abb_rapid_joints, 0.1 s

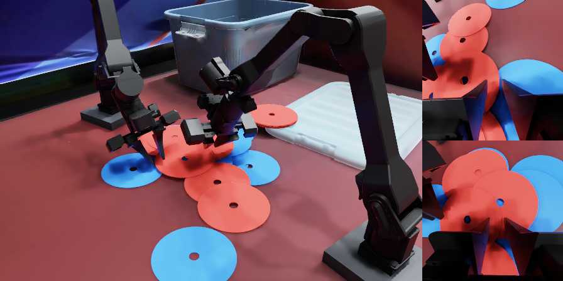R joints 3 115 68 -13 2 15, 46 32 43, 8 50 -86, 94 -33 -11, 26. L joints -32 94 33 5 -13 3, -82 94 31, 3 -60 -80, -94 26 -22, 26. Camera -516 -527 499, 62 62 -49, 71 -71 0
T_ROB_R: MoveAbsJ [3.2,115.2,68.3,-12.7,1.9,15.4], vmax, fine, tool0;
T_ROB_R: g_MoveTo 25.8;
T_ROB_L: MoveAbsJ [-31.6,94.1,33.3,5.4,-13.5,3.1], vmax, fine, tool0;
T_ROB_L: g_MoveTo 25.9;

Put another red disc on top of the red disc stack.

T_ROB_R: MoveAbsJ [3.2,115.6,68.0,-12.2,1.7,15.5], vmax, fine, tool0;
T_ROB_R: g_MoveTo 25.7;
T_ROB_L: MoveAbsJ [-31.4,94.6,32.9,6.4,-13.3,2.9], vmax, fine, tool0;
T_ROB_L: g_MoveTo 25.5;
